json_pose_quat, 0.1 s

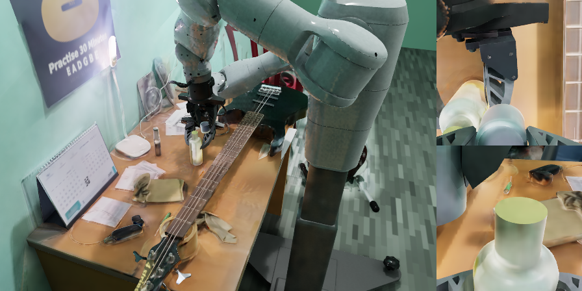R 396 -65 68, -5 93 -36, 100 5 0, 40. L 366 -73 150, -9 -4 -99, -99 8 9, 29. Camera 6 866 775, 26 -78 -57, -95 -32 0
{"right": {"position": [0.396, -0.065, 0.068], "rotation": [0.412, -0.566, -0.598, -0.391], "gripper": 0.040}, "left": {"position": [0.366, -0.073, 0.150], "rotation": [0.049, 0.679, -0.732, -0.016], "gripper": 0.029}}

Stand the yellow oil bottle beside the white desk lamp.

{"right": {"position": [0.394, -0.066, 0.067], "rotation": [0.412, -0.564, -0.601, -0.387], "gripper": 0.000}, "left": {"position": [0.394, -0.061, 0.156], "rotation": [-0.003, 0.673, -0.740, -0.001], "gripper": 0.000}}
